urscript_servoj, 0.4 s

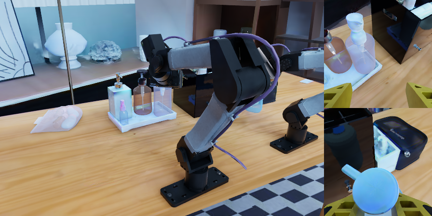R joints 17 40 28 -31 46 34, 235 -281 160, 70 -53 -47, -61 -80 0, 23. L joints 0 59 44 -22 37 23, 302 130 213, 64 -60 -47, -68 -73 2, 54. Camera -445 618 503, 78 -48 -41, -53 -85 0
servoj([0.3020, 0.6983, 0.4877, -0.5387, 0.7998, 0.5909]) # right
rq_move(192) # right
servoj([-0.0004, 1.0297, 0.7743, -0.3799, 0.6448, 0.3984]) # left
rq_move(106) # left

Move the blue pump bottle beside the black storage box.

servoj([0.3641, 0.7097, 0.5540, -0.6217, 0.8515, 0.6492]) # right
rq_move(255) # right
rq_move(109) # left
